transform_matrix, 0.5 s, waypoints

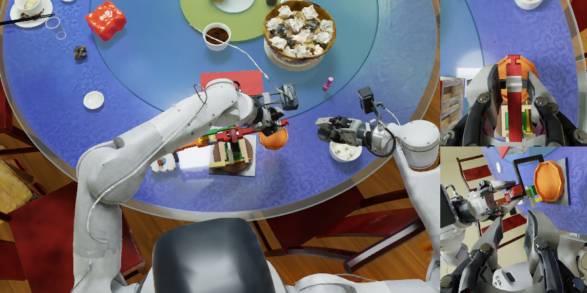R 453 -282 274, 43 76 -49, -27 -41 -87, 25. L 484 -181 217, 11 -68 -72, -99 -16 0, 30. Camera 58 -22 1139, 36 1 -93, 1 -100 -1
right matrix: 0.862 -0.266 0.432 0.453 -0.507 -0.408 0.759 -0.282 -0.026 -0.873 -0.486 0.274; gripper: 0.025
left matrix: 0.118 -0.987 0.110 0.484 -0.715 -0.161 -0.681 -0.181 0.690 0.002 -0.724 0.217; gripper: 0.030

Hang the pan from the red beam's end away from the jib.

right matrix: 0.860 -0.264 0.437 0.453 -0.510 -0.404 0.759 -0.282 -0.024 -0.876 -0.482 0.274; gripper: 0.026
left matrix: 0.118 -0.987 0.111 0.484 -0.717 -0.162 -0.679 -0.180 0.688 0.001 -0.726 0.214; gripper: 0.046
